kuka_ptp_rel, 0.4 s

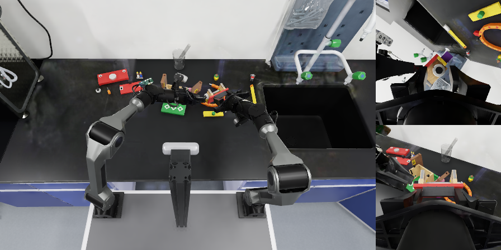R joints 5 79 -53 64 26 106, 387 -178 257, 73 44 -52, 51 -86 0, 58. L joints -27 115 -88 -76 45 58, 396 -82 234, 21 -89 -41, 71 43 -56, 38. Camera -199 -12 1038, 50 -2 -87, -1 -100 2

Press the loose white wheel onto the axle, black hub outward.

R: GRIP(16.8)
L: PTP_REL {A1 3.24, A2 -1.24, A3 1.25, A4 1.09, A5 0.61, A6 0.79}
L: GRIP(38.3)
